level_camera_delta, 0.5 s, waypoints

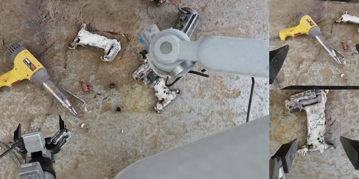R 78 1102 255, 0 100 1, 85 0 52, 69. L -243 978 118, -19 60 78, 98 2 22, 101. Camera 1189, 0 98 20, 100 0 0

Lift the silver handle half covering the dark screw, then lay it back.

R498554501500500500499
